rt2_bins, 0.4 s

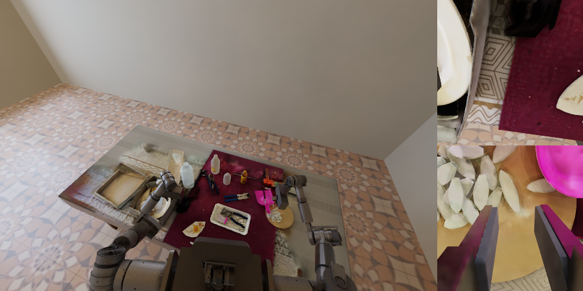R 543 -393 87, 0 0 -100, 100 1 0, 20. L 451 329 171, 0 0 -100, -8 -100 0, 80. Camera -78 13 1263, 70 4 -71, 9 -100 3

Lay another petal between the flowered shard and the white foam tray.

0 127 120 109 129 128 202 196 128 128 128 128 128 128 0
